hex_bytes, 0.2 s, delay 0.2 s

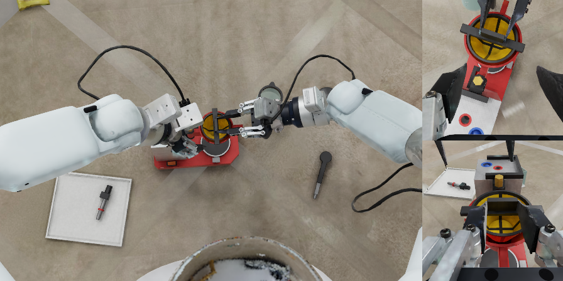R 19 1254 364, -94 33 -7, -7 1 100, 30. L -29 1224 338, 47 86 19, 37 0 -93, 70. Camera 1435, 0 97 25, 100 0 0

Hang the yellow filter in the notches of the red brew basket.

7F27EA7FC8217EC813FFF800800800800800800438
